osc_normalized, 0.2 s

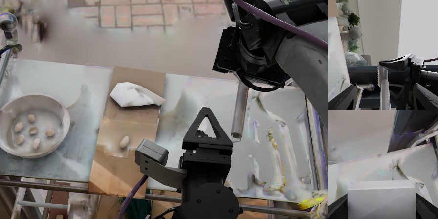R 480 -205 126, 46 -17 -87, -34 -94 1, 60. L 360 -114 127, 99 -12 -1, 1 0 100, 57. Camera -6 2 714, 56 -8 -82, -5 -100 6

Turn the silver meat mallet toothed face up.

[-0.007, 0.031, -0.002, 0.001, 0.002, 0.014, 0.11, -0.003, 0.001, 0.000, 0.000, 0.000, 0.000, -0.30]
